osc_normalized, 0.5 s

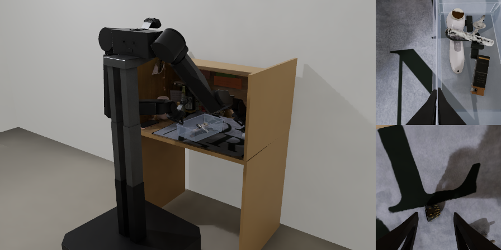R 679 -286 49, 42 -13 -90, -25 -97 2, 49. L 418 -9 73, 62 -4 -79, -7 -100 -1, 1. Base. Camera -1096 -1337 795, 72 61 -34, 65 -76 0

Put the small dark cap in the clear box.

[0.021, 0.085, -0.018, 0.049, -0.009, 0.076, 0.01, 0.000, 0.000, 0.000, 0.000, 0.000, 0.000, 1.00, 0.000, 0.000, 0.000]
